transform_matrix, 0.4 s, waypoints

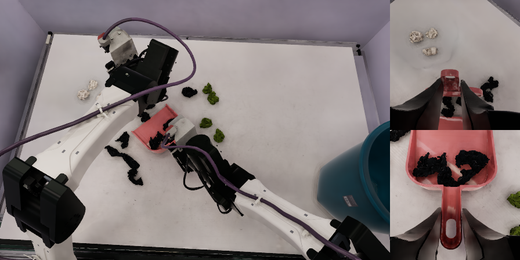R 336 47 65, 58 58 -57, 70 -71 0, 25. L 506 205 163, 61 63 -48, 71 -70 0, 21. Camera 147 2 763, 34 1 -94, 4 -100 1
right matrix: 0.405 0.703 0.585 0.336 0.395 -0.711 0.581 0.047 0.824 -0.004 -0.566 0.065; gripper: 0.025
left matrix: 0.334 0.715 0.614 0.506 0.340 -0.699 0.629 0.205 0.879 -0.001 -0.477 0.163; gripper: 0.021

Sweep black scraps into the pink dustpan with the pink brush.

right matrix: 0.416 0.698 0.583 0.332 0.406 -0.716 0.567 0.043 0.814 0.001 -0.581 0.057; gripper: 0.000
left matrix: 0.406 0.700 0.588 0.463 0.390 -0.715 0.581 0.172 0.826 -0.007 -0.563 0.166; gripper: 0.000
